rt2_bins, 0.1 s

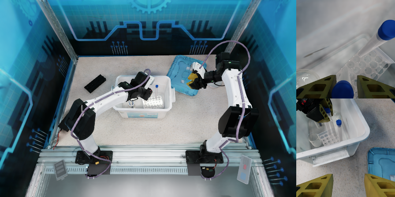R 346 -216 252, 24 75 -62, 95 -31 0, 33. L 350 13 143, 49 -34 -80, -55 -84 2, 21. Camera -165 2 959, 50 0 -87, 0 -100 0

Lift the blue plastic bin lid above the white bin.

0 128 128 128 128 128 128 164 128 128 128 128 128 128 199
